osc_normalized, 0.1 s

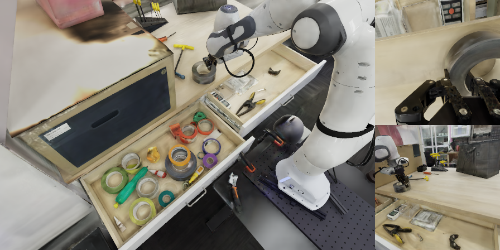R 639 -116 44, 16 -3 -99, 18 98 0, 31. Camera 72 540 800, 41 -35 -84, -65 -76 0

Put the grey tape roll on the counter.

[0.004, -0.005, 0.005, 0.000, 0.000, 0.000, 0.00]
